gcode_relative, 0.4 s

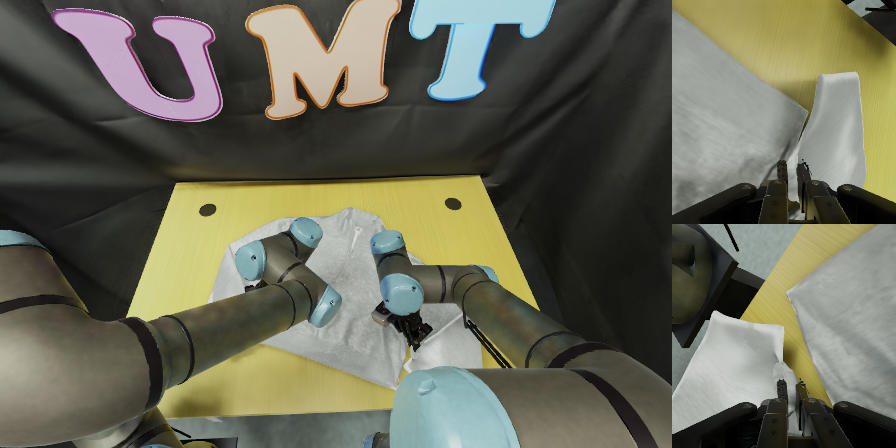R 265 -239 60, -45 -27 -85, 62 58 -52, 9. L 374 172 62, -21 48 -85, -20 83 52, 11. Camera 15 -21 901, 61 -3 -79, -4 -100 1

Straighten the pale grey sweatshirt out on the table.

T1 G91 G1 X0.0 Y0.5 Z-3.2 A-0.5 B-0.7 C-0.4 S0.0
T2 G91 G1 X0.2 Y-0.3 Z-4.0 A0.6 B-0.4 C-0.1 S0.0
